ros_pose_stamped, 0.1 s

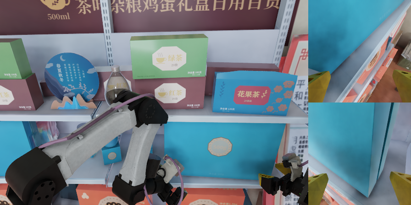R 364 -367 -247, 82 54 -18, 54 -84 -3, 94. L 329 -14 -269, 60 -60 -53, -76 -63 -15, 94. Camera -238 8 364, 88 6 -47, 5 -100 -3
right_pose: {position: {x: 0.3644, y: -0.3674, z: -0.2469}, orientation: {x: -0.739, y: -0.208, z: -0.611, w: 0.191}}
right_gripper: {position: 0.0944}
left_pose: {position: {x: 0.3294, y: -0.0136, z: -0.2690}, orientation: {x: 0.776, y: -0.403, z: 0.463, w: 0.143}}
left_gripper: {position: 0.0944}

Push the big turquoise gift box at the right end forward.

right_pose: {position: {x: 0.3666, y: -0.3749, z: -0.2474}, orientation: {x: -0.745, y: -0.203, z: -0.610, w: 0.178}}
left_pose: {position: {x: 0.3473, y: -0.0055, z: -0.2550}, orientation: {x: 0.774, y: -0.377, z: 0.496, w: 0.109}}
